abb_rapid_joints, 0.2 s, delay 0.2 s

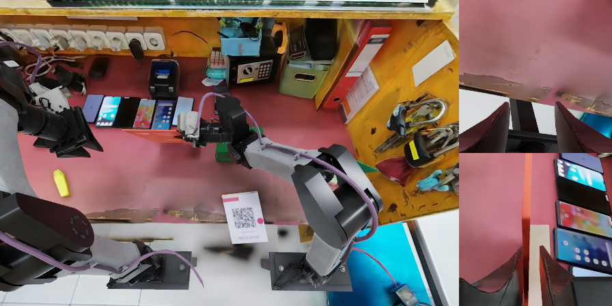R joints 36 110 66 34 -50 -33, 352 167 181, 6 99 -12, 91 -1 41, 11. L joints 34 96 98 -79 13 8, 279 375 218, 31 -7 -95, 37 -91 19, 34. Camera 31 12 694, 45 0 -89, 1 -100 1
T_ROB_R: MoveAbsJ [35.6,110.5,65.7,33.9,-50.4,-33.2], vmax, fine, tool0;
T_ROB_R: g_MoveTo 10.7;
T_ROB_L: MoveAbsJ [33.7,96.3,98.0,-78.6,13.3,8.1], vmax, fine, tool0;
T_ROB_L: g_MoveTo 34.5;

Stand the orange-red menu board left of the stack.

T_ROB_R: MoveAbsJ [26.5,118.1,75.7,30.5,-63.5,-8.7], vmax, fine, tool0;
T_ROB_R: g_MoveTo 0.0;
T_ROB_L: MoveAbsJ [38.3,86.7,90.5,-74.3,14.9,34.5], vmax, fine, tool0;
T_ROB_L: g_MoveTo 34.8;
